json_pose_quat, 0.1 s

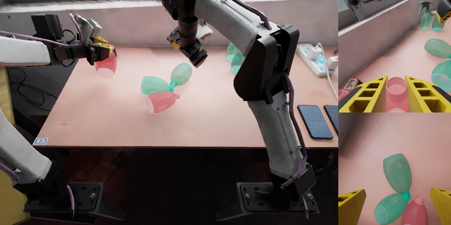R 458 -62 163, 38 -5 -92, -70 -67 -25, 93. L 478 231 189, 66 -68 -31, -75 -64 -18, 24. Camera -87 -6 545, 59 1 -81, 0 -100 -1
{"right": {"position": [0.458, -0.062, 0.163], "rotation": [0.057, -0.893, 0.404, -0.188], "gripper": 0.093}, "left": {"position": [0.478, 0.231, 0.189], "rotation": [0.177, 0.711, -0.386, 0.560], "gripper": 0.024}}

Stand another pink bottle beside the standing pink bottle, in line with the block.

{"right": {"position": [0.450, -0.051, 0.145], "rotation": [-0.004, -0.905, 0.350, -0.241], "gripper": 0.094}, "left": {"position": [0.484, 0.260, 0.202], "rotation": [0.196, 0.681, -0.336, 0.620], "gripper": 0.019}}
